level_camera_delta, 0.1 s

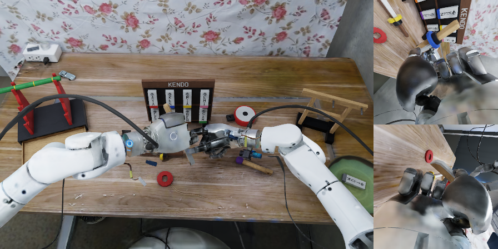R 4 739 430, -94 -1 -34, 28 -59 -76, 24, tips 31 -142 244, 31 -176 244, 29 -143 144, 51 -138 138, 63 -148 117. L -21 674 422, 3 78 62, 89 -31 34, 36, tips -46 147 230, -44 195 230, -14 157 133, 6 160 130, 24 168 117. Camera 877, 0 82 57, 100 0 0

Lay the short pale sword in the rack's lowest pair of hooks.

R500500500500500500481t500500500l500500500 L509502500502502504499
